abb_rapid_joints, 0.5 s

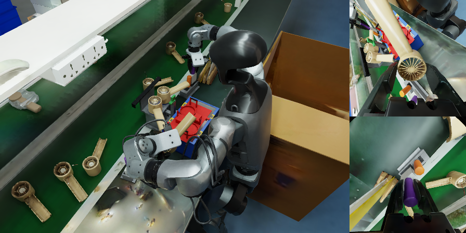R joints -99 -71 101 49 22 -56 79, 294 -274 112, -6 8 -100, 78 62 1, 20. L joints -101 110 -105 0 -47 -64 -78, 172 181 163, -9 -70 -70, -65 58 -49, 55. Camera -78 568 801, 33 -59 -74, -87 -48 0
T_ROB_R: MoveAbsJ [-99.0,-71.4,101.4,49.3,21.9,-56.4,79.0], vmax, fine, tool0;
T_ROB_R: g_MoveTo 19.9;
T_ROB_L: MoveAbsJ [-100.6,109.6,-105.4,-0.3,-47.1,-63.5,-77.8], vmax, fine, tool0;
T_ROB_L: g_MoveTo 55.1;

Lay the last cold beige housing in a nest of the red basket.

T_ROB_R: MoveAbsJ [-98.9,-71.5,101.9,48.8,21.5,-56.0,78.0], vmax, fine, tool0;
T_ROB_R: g_MoveTo 0.0;
T_ROB_L: MoveAbsJ [-95.3,94.3,-101.9,3.8,-70.8,-58.8,-74.2], vmax, fine, tool0;
T_ROB_L: g_MoveTo 14.3;
